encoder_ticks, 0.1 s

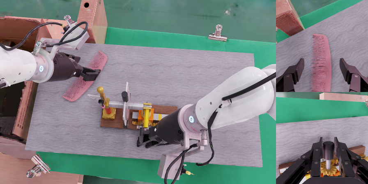R joints -46 75 37 79 -25 -42 -70, 359 -3 207, -8 41 -91, 0 91 41, 21. L joints 68 -51 -85 -76 95 53 -99, 580 184 222, 43 -25 -86, -48 -88 1, 73. Camera 232 3 990, 34 3 -94, 8 -100 0
1521,2906,2472,2943,1765,1572,1251,21,2821,1467,1079,1184,3128,2654,924,73

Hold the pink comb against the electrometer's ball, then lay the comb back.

1521,2906,2472,2943,1765,1572,1251,11,2820,1466,1079,1185,3126,2655,925,73
